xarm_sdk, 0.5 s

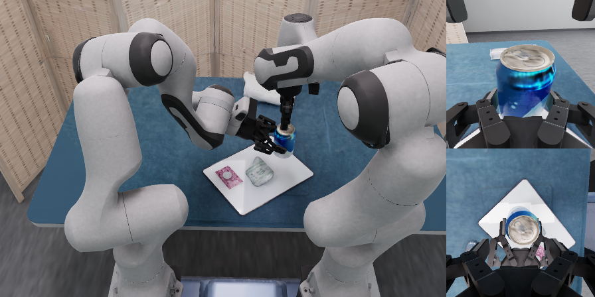R 428 -134 230, 0 0 -100, -99 11 0, 85. L 426 -138 129, -11 -91 -41, -99 12 0, 64. Camera -523 48 1098, 69 0 -73, 0 -100 0
right.set_servo_cartesian([428.2, -133.5, 230.1, 180.0, 0.1, -96.3])
right.set_gripper_position(848)
left.set_servo_cartesian([425.7, -138.0, 129.3, -179.6, -66.1, -97.1])
left.set_gripper_position(635)

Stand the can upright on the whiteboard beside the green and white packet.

right.set_servo_cartesian([423.0, -140.1, 196.7, 180.0, 0.1, -96.3])
left.set_servo_cartesian([425.5, -136.3, 129.6, -179.6, -66.1, -97.3])
left.set_gripper_position(237)
